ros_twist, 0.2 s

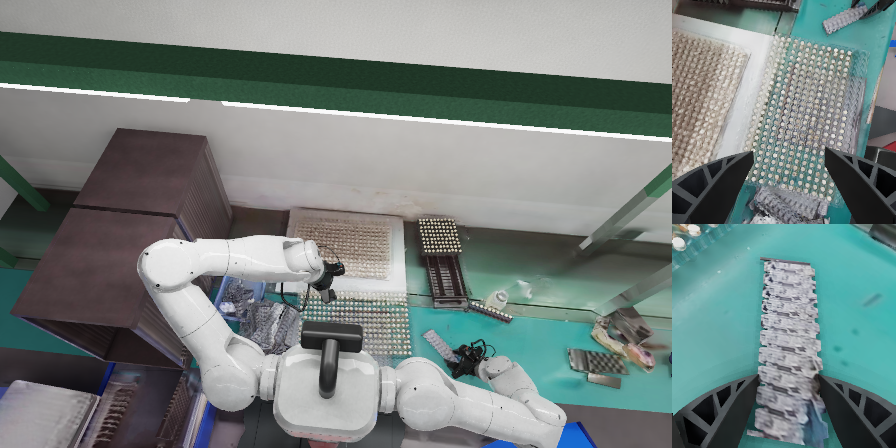R 227 -449 11, 40 39 -83, 71 -71 1, 46. L 317 18 349, 15 -32 -94, -95 -31 -4, 66. Camera -166 -7 1457, 54 2 -84, 9 -100 3

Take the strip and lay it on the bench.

right_twist: {linear: {x: 0.001, y: -0.001, z: 0.005}, angular: {x: 0.01, y: -0.01, z: -0.01}}
right_gripper: {position: 0.060}
left_twist: {linear: {x: 0.000, y: 0.000, z: 0.000}, angular: {x: 0.00, y: 0.00, z: 0.00}}
left_gripper: {position: 0.066}
